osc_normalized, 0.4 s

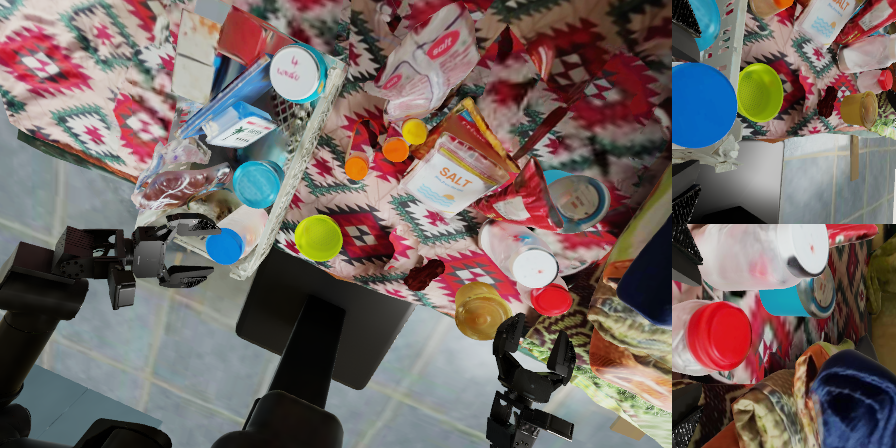R 323 -384 117, 84 0 -54, 0 -100 0, 82. L 191 285 179, 6 -76 -65, -100 -8 1, 82. Camera 610 91 797, -39 0 -92, 37 -91 -16

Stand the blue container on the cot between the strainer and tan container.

[0.000, 0.000, 0.000, 0.000, 0.000, 0.000, -1.00, 0.076, 0.103, 0.132, 0.134, -0.237, -0.081, -0.03]
